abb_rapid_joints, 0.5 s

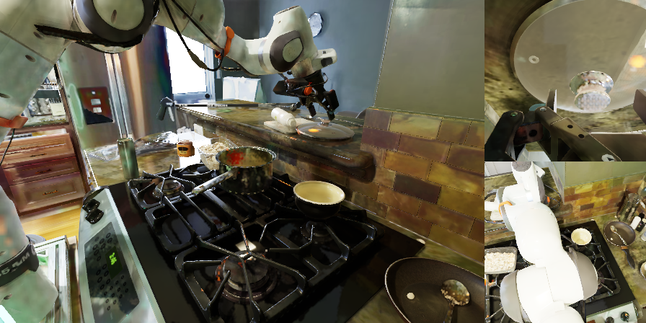R joints 2 38 -4 -71 -1 140 5, 864 -19 234, 50 -5 -87, 9 100 0, 79. Camera 170 -539 394, 53 77 -36, 82 -57 -1
MoveAbsJ [2.3,38.4,-4.4,-70.8,-1.1,140.3,5.5], vmax, fine, tool0;
g_MoveTo 78.5;

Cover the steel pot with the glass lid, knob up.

MoveAbsJ [1.3,42.8,-3.5,-66.4,-0.6,142.3,4.6], vmax, fine, tool0;
g_MoveTo 78.9;
